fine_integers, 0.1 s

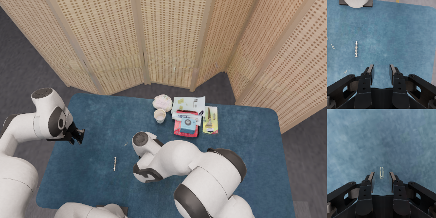R 327 85 41, 0 0 -100, -37 -93 0, 28. L 330 410 273, -24 -3 -97, -9 100 -1, 29. Camera 71 -30 1185, 44 3 -90, 6 -100 0
32702,8541,4087,30811,-5965,7,2766,32960,41013,27335,1283,-28985,297,2905

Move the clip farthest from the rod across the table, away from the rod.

32631,8642,3162,30781,-6102,-7,2782,32939,41032,27344,1290,-28973,299,2908
